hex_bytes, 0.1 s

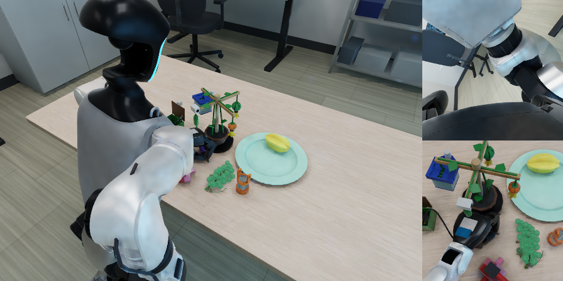R -151 586 231, -83 35 44, 50 82 28, 95, tips -40 25 131, -44 135 125, -59 42 53. L -21 686 646, 43 83 -35, 89 -34 30, 0, tips 22 82 114, 22 89 116, 54 44 49. Camera 694, 0 68 73, 100 0 0

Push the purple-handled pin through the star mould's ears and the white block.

8008008008008008000008008008008008008008008008007FE7EB7F97E480A7CEFFF800800800800800800800800800
